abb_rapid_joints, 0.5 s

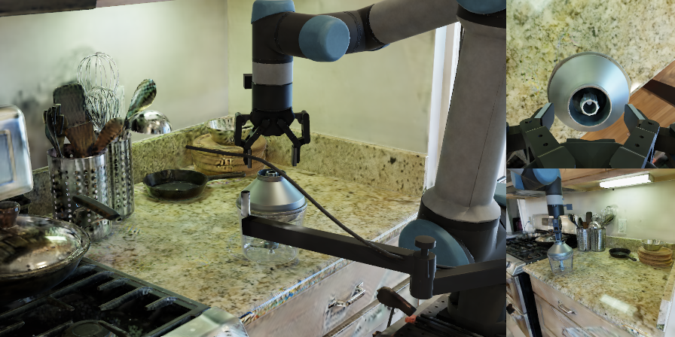R joints -188 -98 118 -110 -90 34, 428 77 191, 0 0 -100, -66 -75 0, 78. Camera -476 1146 620, 63 -71 -30, -75 -66 0
MoveAbsJ [-187.7,-97.5,117.7,-110.4,-90.1,33.7], vmax, fine, tool0;
g_MoveTo 78.0;

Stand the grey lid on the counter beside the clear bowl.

MoveAbsJ [-187.6,-96.8,119.2,-112.6,-90.2,33.8], vmax, fine, tool0;
